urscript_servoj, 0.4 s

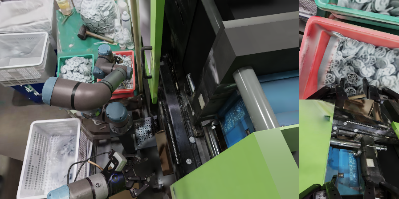R joints 171 -133 110 -102 -142 49, 116 -73 558, 84 22 -50, -26 97 0, 52. L joints 157 -104 144 -131 -91 62, -1 632 67, 3 0 -100, -10 100 0, 42. Camera 103 -173 1318, 8 43 -90, 98 -18 0
servoj([2.9835, -2.3158, 1.9208, -1.7786, -2.4781, 0.8609]) # right
rq_move(103) # right
servoj([2.7488, -1.8128, 2.5132, -2.2823, -1.5891, 1.0900]) # left
rq_move(133) # left

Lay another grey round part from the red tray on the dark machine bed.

servoj([2.7496, -1.8038, 2.5154, -2.2956, -1.5862, 1.0840]) # left
rq_move(134) # left
